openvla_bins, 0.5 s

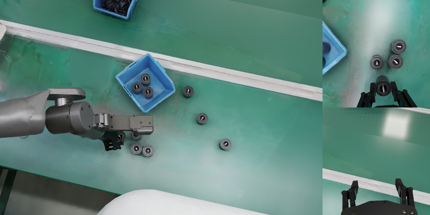R 445 -61 737, -3 -62 79, 100 -6 -1, 72. L -113 78 849, 27 23 93, 6 96 -26, 30. Camera 903, 0 -25 -97

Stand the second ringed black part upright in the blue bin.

128 128 128 128 128 128 255 139 80 113 129 122 105 83
